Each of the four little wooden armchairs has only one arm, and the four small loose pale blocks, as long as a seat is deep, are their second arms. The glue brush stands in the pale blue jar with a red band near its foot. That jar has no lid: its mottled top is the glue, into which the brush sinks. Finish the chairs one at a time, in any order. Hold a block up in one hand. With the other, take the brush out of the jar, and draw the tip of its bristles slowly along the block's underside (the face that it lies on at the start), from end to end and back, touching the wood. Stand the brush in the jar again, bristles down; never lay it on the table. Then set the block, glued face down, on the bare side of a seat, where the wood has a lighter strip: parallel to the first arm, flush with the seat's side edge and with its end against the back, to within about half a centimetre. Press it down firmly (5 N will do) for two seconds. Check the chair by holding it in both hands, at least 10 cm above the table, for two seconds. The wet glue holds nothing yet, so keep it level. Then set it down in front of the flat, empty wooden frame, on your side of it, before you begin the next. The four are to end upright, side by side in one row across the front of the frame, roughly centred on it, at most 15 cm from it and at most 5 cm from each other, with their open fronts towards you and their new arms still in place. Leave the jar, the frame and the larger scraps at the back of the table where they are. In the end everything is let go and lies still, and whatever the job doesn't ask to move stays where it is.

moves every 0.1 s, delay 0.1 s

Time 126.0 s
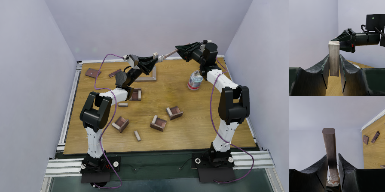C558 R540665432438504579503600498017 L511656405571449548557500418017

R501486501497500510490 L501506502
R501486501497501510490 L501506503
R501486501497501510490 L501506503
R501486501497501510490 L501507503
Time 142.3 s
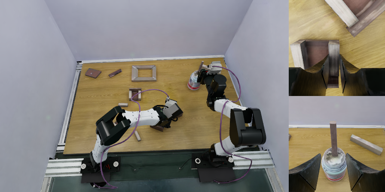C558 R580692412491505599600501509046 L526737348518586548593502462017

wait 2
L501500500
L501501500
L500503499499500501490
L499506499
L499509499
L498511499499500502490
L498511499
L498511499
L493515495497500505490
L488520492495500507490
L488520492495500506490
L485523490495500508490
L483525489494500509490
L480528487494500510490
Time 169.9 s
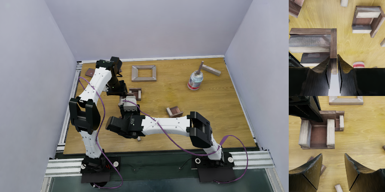C558 R478698352498532595600500503041 L469703374510599499499501600009

R503499500
R503499500
R502499500
hold
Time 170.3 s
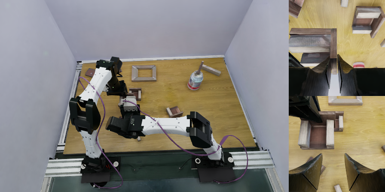C558 R478698352498532595600499502041 L469704374510599499499501600009

hold
R499501504
R497502509
R495505518
R492507523500499501500
R493509523
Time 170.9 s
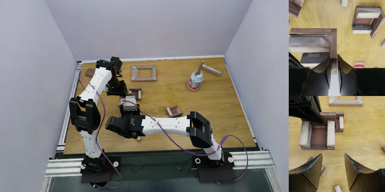C558 R478698353498532595600499503040 L469704374510599499499501600009

R495513523
R495514519
R494515516498498501500
R494515515497497501500
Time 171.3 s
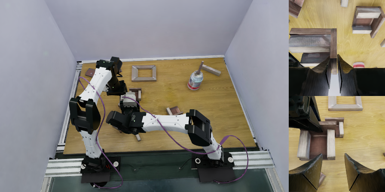C558 R478698359499529596600499501040 L469704374510599499499501600009

R493514513497497501500
R493514513496497501500
R493513512496497501500
R494514513496497501500
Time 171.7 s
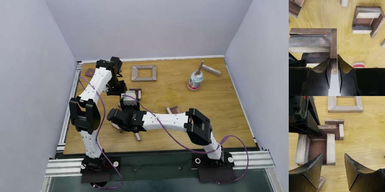C558 R478699362499529596600499501040 L469704374510599499499501600009

R494513511497497501500
R494512508497497501500
R494512505497497501500
R494511504496497501500
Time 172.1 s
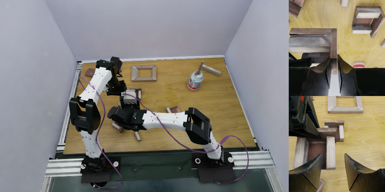C558 R478700364499529596600498501040 L469704374510599499499501600009

R494511504496497501500
R494511504496497501500
R494511504496497501500
R495511504496497501500
R495510504496497501500
R495510504497497501500
R495510504497497501500
R495510504497498501500
